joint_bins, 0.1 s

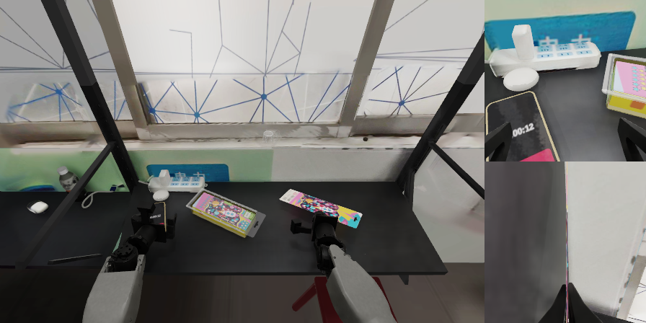R joints -4 -14 18 89 75 -26 15, 680 -208 66, 95 -14 -29, 29 -4 96, 2. L joints -1 14 6 -91 9 19 15, 660 339 81, 94 -14 -31, -15 -99 0, 89. Torso joints -310. Base. Camera 155 59 747, 76 1 -64, 0 -100 -1

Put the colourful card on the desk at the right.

127 128 129 127 128 128 136 48 128 128 128 128 128 128 128 251 128 128 128 128
